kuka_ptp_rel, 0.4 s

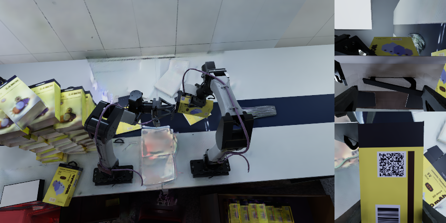R joints 1 90 79 -73 -25 -73, 294 -171 202, 9 42 -90, 97 -26 -3, 44. L joints -26 111 42 60 72 98, 277 -63 171, -13 -99 -5, -2 5 -100, 66. Camera -145 -22 968, 46 -3 -89, -8 -100 -1

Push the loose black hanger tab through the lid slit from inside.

R: GRIP(33.4)
L: PTP_REL {A1 -0.61, A2 0.33, A3 -0.06, A4 0.68, A5 -0.62, A6 -0.32}
L: GRIP(64.0)
